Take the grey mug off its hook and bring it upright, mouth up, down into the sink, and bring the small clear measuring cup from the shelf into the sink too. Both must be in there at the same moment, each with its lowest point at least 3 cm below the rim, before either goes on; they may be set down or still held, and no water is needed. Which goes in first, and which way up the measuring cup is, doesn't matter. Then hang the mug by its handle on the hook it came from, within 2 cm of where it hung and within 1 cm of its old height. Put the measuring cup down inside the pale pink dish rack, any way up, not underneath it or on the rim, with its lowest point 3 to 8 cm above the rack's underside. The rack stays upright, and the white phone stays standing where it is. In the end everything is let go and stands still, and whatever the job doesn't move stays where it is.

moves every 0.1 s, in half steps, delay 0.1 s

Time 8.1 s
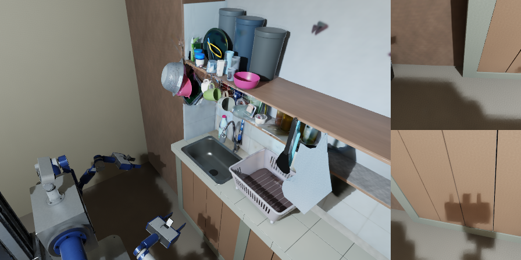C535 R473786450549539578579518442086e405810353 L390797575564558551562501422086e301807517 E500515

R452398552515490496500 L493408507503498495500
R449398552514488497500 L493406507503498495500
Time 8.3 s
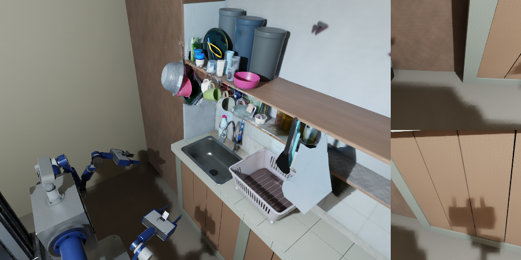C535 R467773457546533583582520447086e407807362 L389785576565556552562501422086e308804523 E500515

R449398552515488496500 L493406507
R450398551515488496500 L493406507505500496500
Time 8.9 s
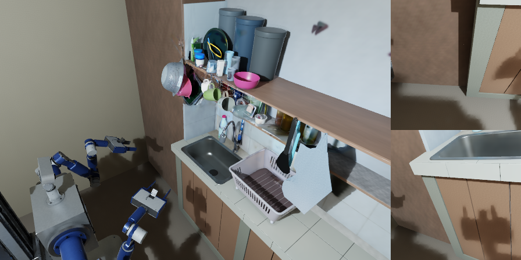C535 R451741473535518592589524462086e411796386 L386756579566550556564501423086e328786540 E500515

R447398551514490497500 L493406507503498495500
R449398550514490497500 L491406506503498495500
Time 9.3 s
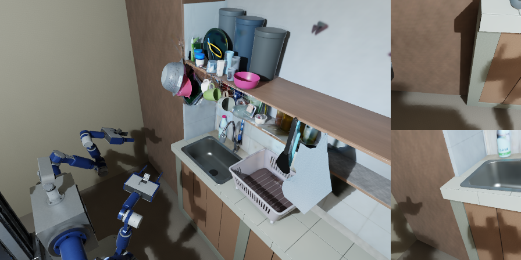C535 R442723483528509595592526470086e411787397 L385740579567548557565501424086e338772546 E500515

R475446526507494497500 L496456502
R493484507 L499486502
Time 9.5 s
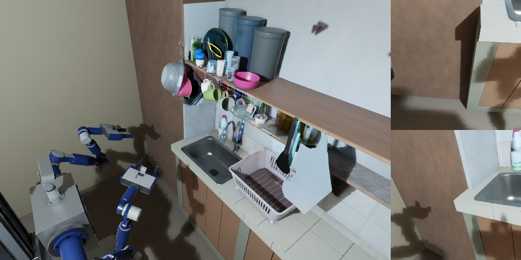C535 R437715487525504597593526475086e411783401 L384733580567546558565500424086e340766549 E500515

hold
Le508498496
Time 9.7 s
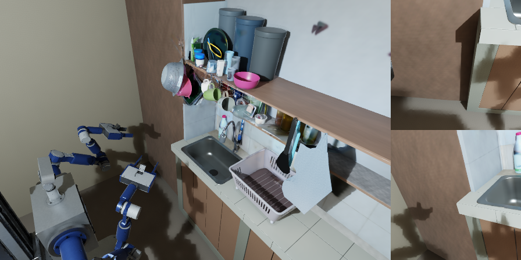C535 R437713487525503597593526475086e411781402 L384733580567546558565500424086e341765549 E500515

B505499498
B509498497
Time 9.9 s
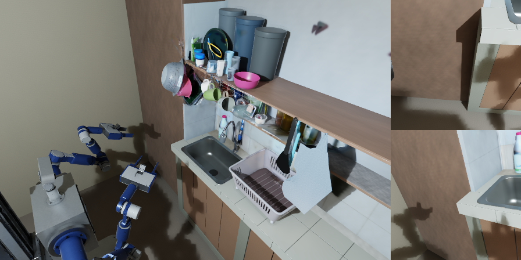C535 R437713487525503597593526475086e411781402 L384733580567546558565501424086e341765549 E500515

B514497496
B517496495
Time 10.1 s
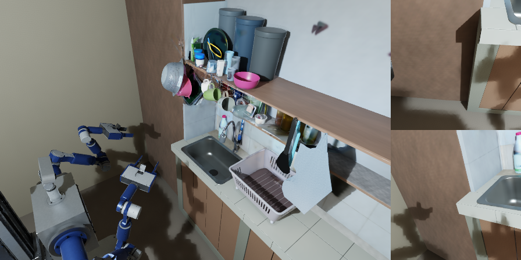C535 R438713488525503597593526475086e412781403 L385733581567546558565501424086e342765549 E500515

B518495495
B518495494
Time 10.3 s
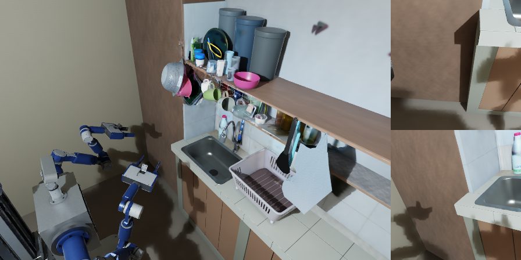C535 R440713488525503597593526475086e414781403 L388733581568546558565501424086e344765550 E500515

B518494494
B518495495
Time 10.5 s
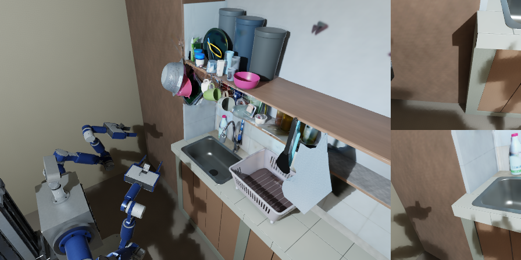C535 R443713488526503597593526474086e416781404 L391733582568546557564501423086e348765551 E500515

B518495495
B519495495
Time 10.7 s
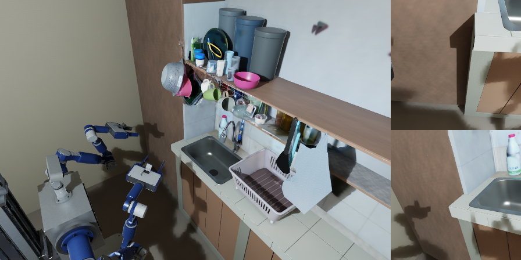C535 R446713489526503596593526474086e419781404 L394733583568546557564501423086e351765551 E500515

B519495494
B519494494
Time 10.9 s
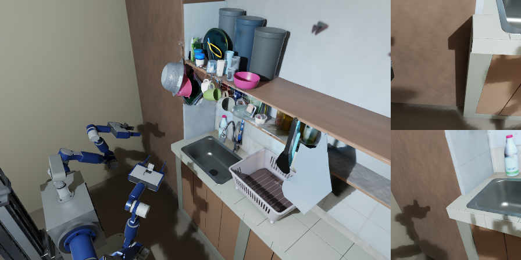C535 R448713489527503596593526473086e421781405 L397733583569546557563501423086e354765552 E500515

B518494494
B518494494
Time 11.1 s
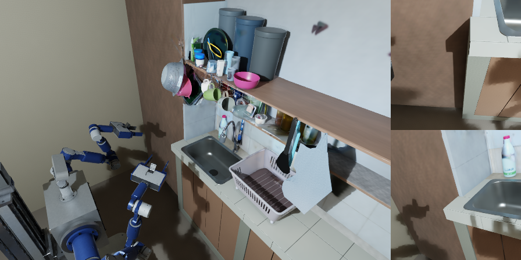C535 R452713489527503596593526473086e424781405 L402733584569546556563501422086e358765553 E500515

B518495495
B518495495
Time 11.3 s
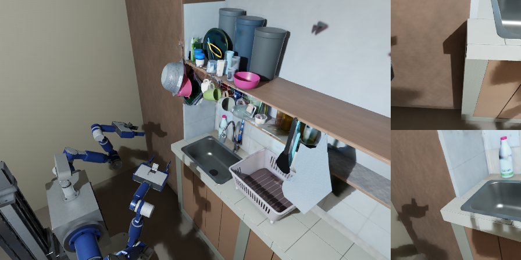C535 R454713489528503596592526472086e426781405 L404733584569546556562501422086e360765554 E500515

B518495495
B518495494
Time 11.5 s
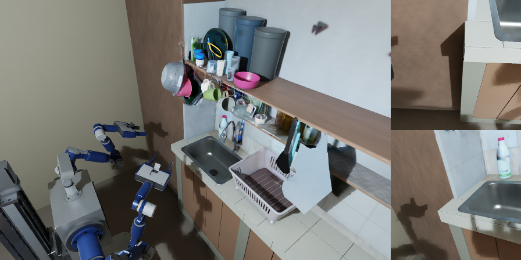C535 R457713490528503596592526472086e428781406 L407733585570546555562501422086e363765554 E500515

B518495494
B518495494
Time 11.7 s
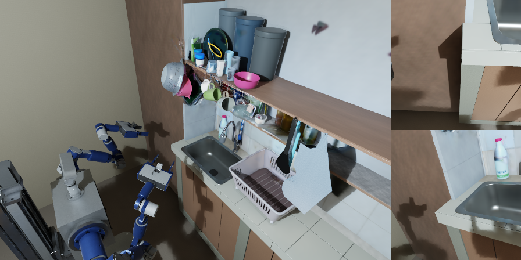C535 R459713490529503596592526471086e430781406 L411733585570546555562501421086e366765555 E500515

B519495494
B519495494
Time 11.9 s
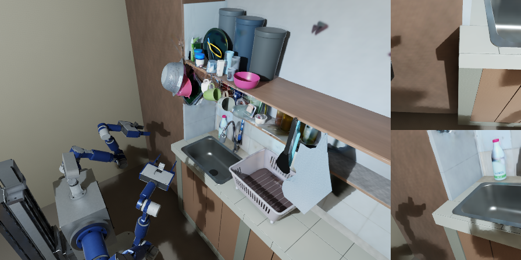C535 R462713490529503596592526471086e432781406 L414733586570546555561501421086e369765556 E500515

B519495495
B518494495
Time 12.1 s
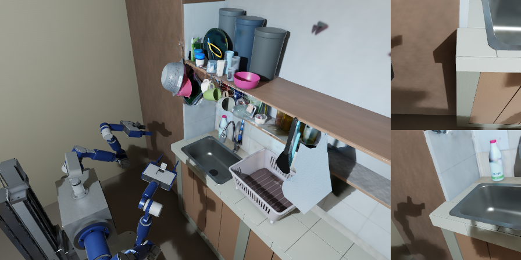C535 R466713490530503595592526470086e435781407 L418733586571546554561501420086e373765557 E500515

B518494495
B518494494
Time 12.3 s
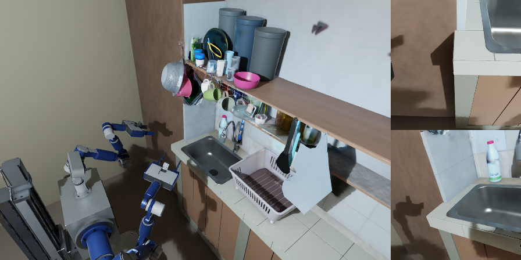C535 R468713491530503595592526470086e437781407 L421733587571546554560501420086e376765557 E500515

B518495494
B518495494
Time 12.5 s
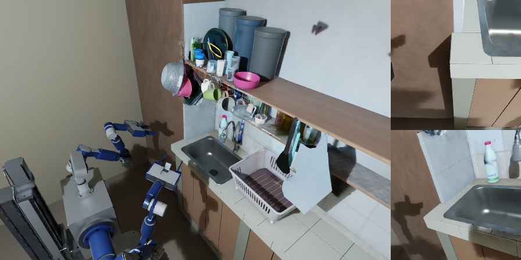C535 R470713491531503595592526469086e439781407 L424733587571546553560501420086e379765558 E500515

B518495494
B518495495
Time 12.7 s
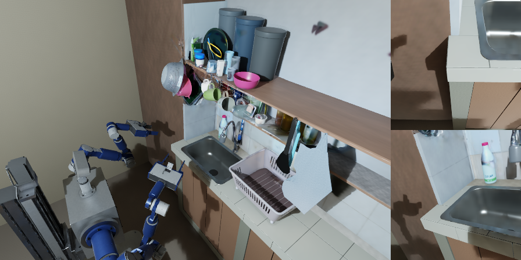C535 R473713491531503595591526469086e442781408 L427733587571546553559501420086e382765558 E500515

B519495495
B519495495
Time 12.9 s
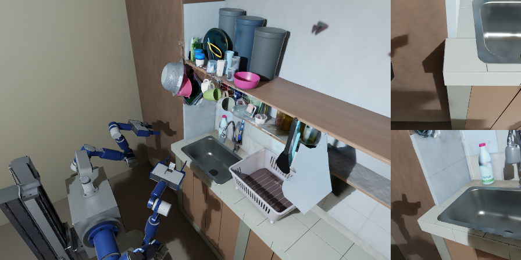C535 R477713491532503595591526468086e445781408 L431733588572546553559501419086e386765559 E500515

B519495494
B518495494
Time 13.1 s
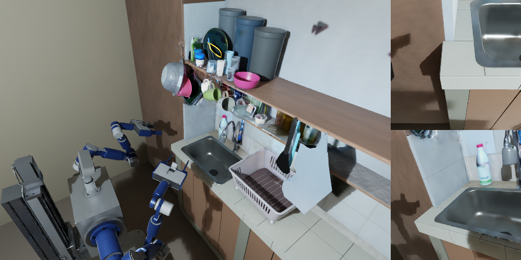C535 R479713491532503595591526468086e446781408 L434733588572546552559501419086e388765560 E500515

B518495495
B518495495
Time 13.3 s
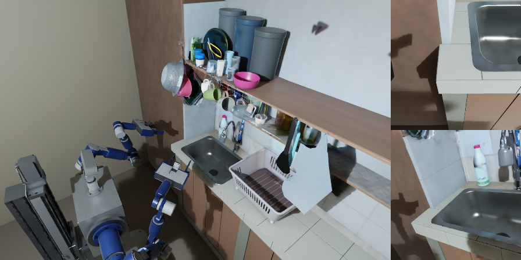C535 R482713491533503594591526467086e449781409 L438733588572546552558501419086e392765560 E500515

B518495495
B518495494
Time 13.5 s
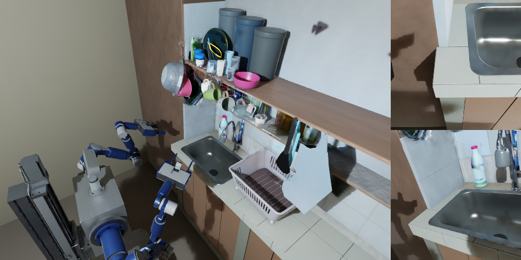C535 R484713491533503594591526467086e451781409 L440733589572546552558501418086e394765561 E500515

B518494494
B519494494
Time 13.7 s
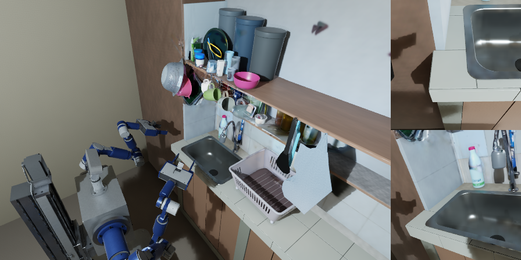C535 R487713491534503594590526466086e453781409 L443733589573546551557501418086e397765561 E500515

B519494494
B519495495
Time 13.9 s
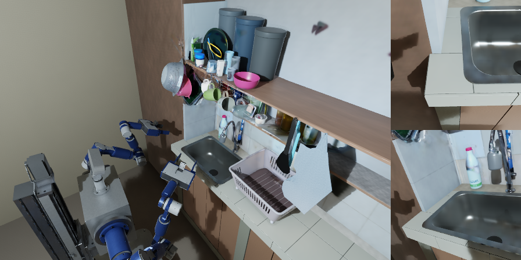C535 R491713491535503594590526466086e456781409 L448733589573546551557501418086e402765562 E500515

B519495495
B518495495
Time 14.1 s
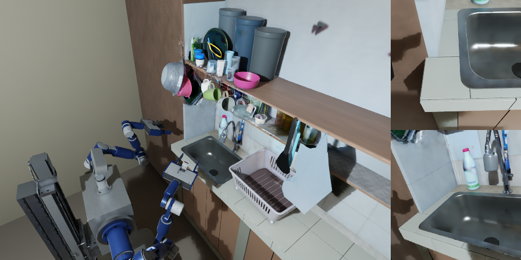C535 R493713491535503594590526465086e459781410 L451733590573546550556501417086e405765563 E500515

B518495494
B518495494
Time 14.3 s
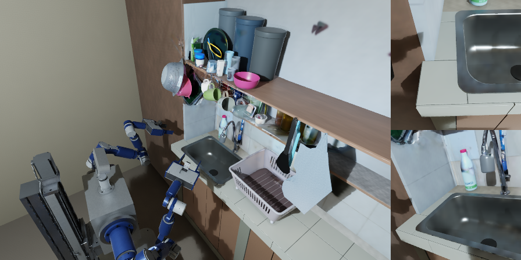C535 R496713491536503593590526465086e461781410 L454733590574546550556501417086e408765563 E500515

B518495494
B518495494
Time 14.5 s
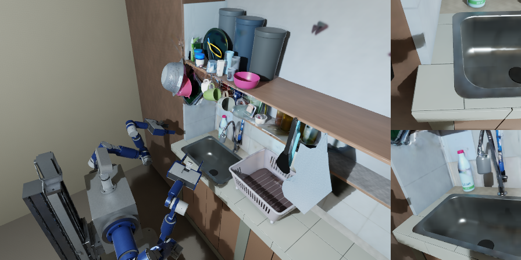C535 R499713491536503593590526464086e463781410 L458733590574546549555501417086e411765564 E500515

B518495494
B518495495
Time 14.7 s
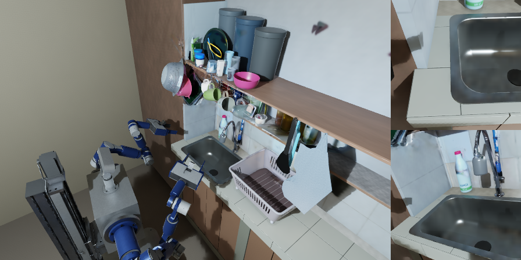C535 R501713491537503593590526464086e465781410 L460733590574546549555501416086e413765564 E500515

B519495495
B519495495
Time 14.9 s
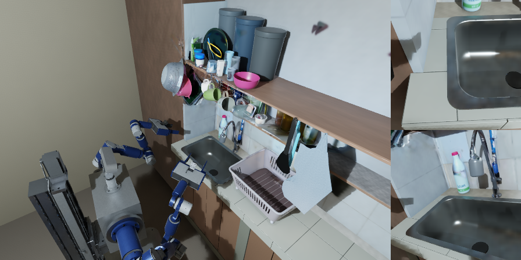C535 R504713491537503593589526463086e467781410 L463733590574546549555501416086e417765564 E500515

B519495494
B518495494
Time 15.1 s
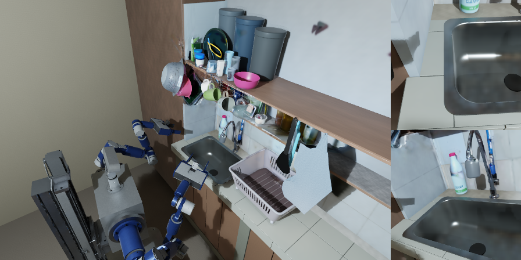C535 R506713491537503593589526463086e470781411 L467733591575546548554501416086e420765565 E500515

B518495494
B518495495
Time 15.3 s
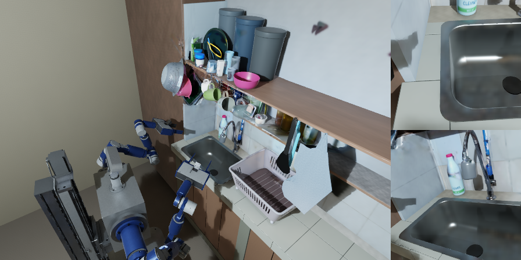C535 R509713491538503592589526462086e472781411 L470733591575546548554501416086e423765565 E500515

B518495495
B519494495
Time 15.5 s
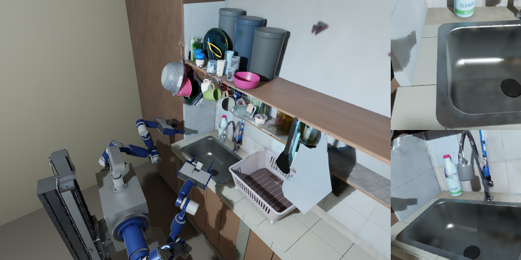C535 R512713491539503592589526462086e474781411 L473733591575546547553501415086e426765566 E500515

B519494494
B519494494
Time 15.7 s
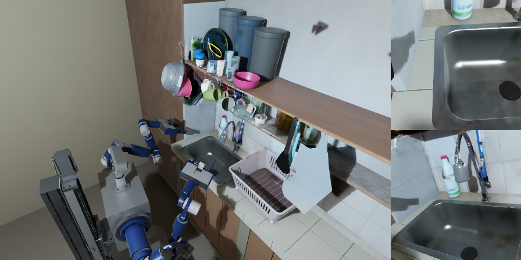C535 R515713491539503592589526461086e476781411 L477733591575546547553501415086e429765566 E500515

B518495494
B518495494
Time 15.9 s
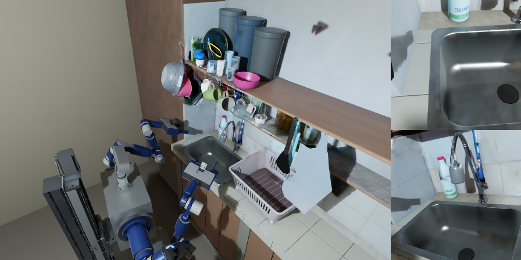C535 R518713491540503592588526461086e479781411 L481733591576546546552501415086e433765566 E500515

B518495495
B518495495
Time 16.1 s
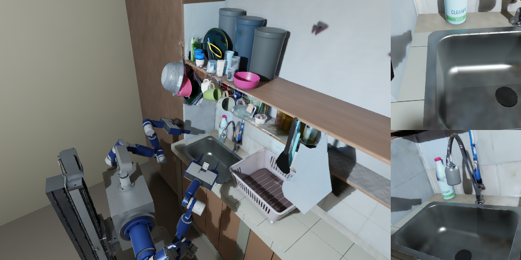C535 R521713491540503591588526460086e482781411 L484733591576546546552501414086e436765567 E500515

B519495495
B519495494
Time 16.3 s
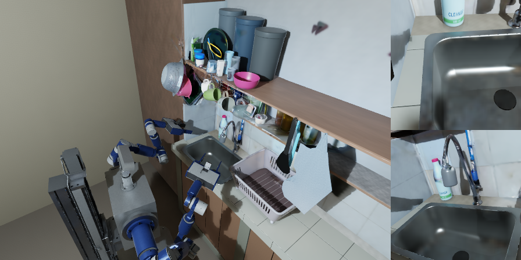C535 R523713491541503591588526460086e484781411 L487733591576546546551501414086e439765567 E500515

B519495494
B518495495
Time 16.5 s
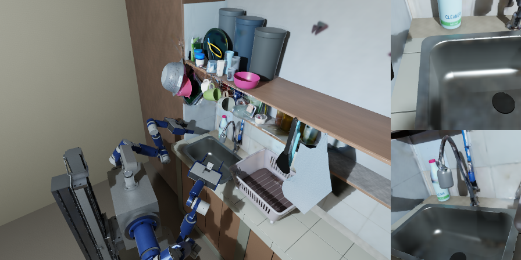C535 R527713490541503591588526459086e486781411 L491733591577546545551501414086e443765567 E500515

B518495494
B518495494
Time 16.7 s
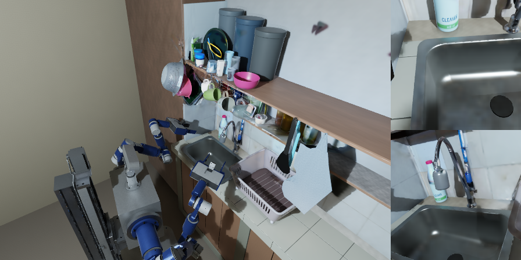C535 R529713490542503591587526459086e488781411 L493733591577546545550501414086e445765568 E500515

B518495495
B519495495
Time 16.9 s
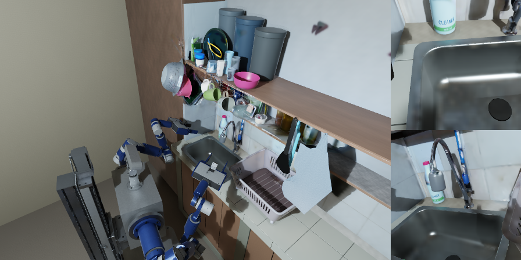C535 R531713490542503591587526459086e490781411 L497733591577546544550501413086e448765568 E500515

B519495495
B519495494
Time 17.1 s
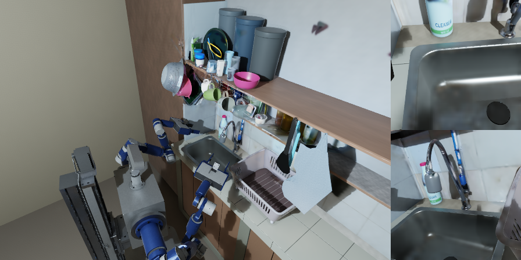C535 R534713490543503590587526458086e493781411 L500733591577546544549501413086e451765568 E500515

B518495494
B518495494
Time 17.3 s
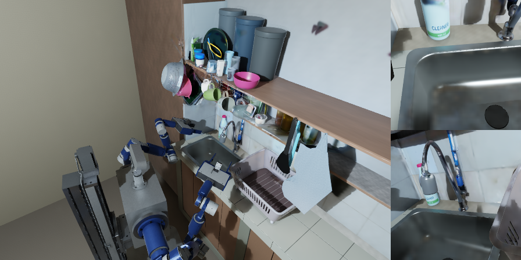C535 R537713490543503590587526458086e495781411 L503733591577546544549501413086e455765568 E500515

B518495494
B518495495
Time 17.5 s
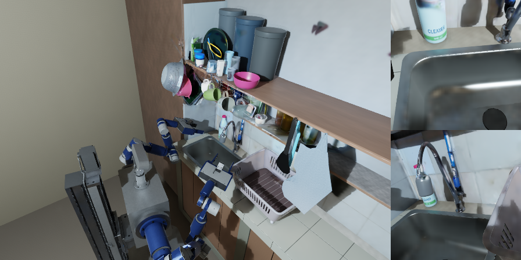C535 R540713489544503590586526457086e497781411 L507733591578546543548501412086e458765569 E500515

B519495495
B519495495
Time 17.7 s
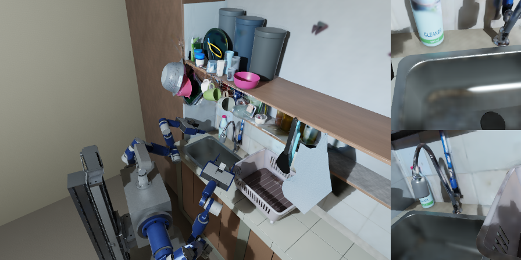C535 R543713489544503590586526457086e500781411 L511733591578546543548501412086e462765569 E500515

B514496496
B509497497
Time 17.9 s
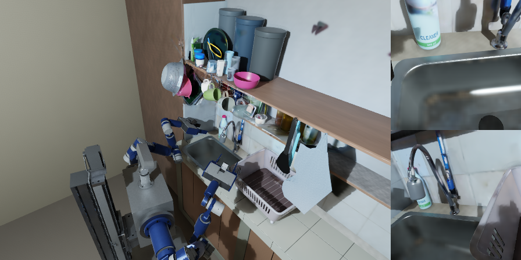C535 R546713489545503589586526456086e502781411 L514733591578546542547501412086e465765569 E500515

hold
hold
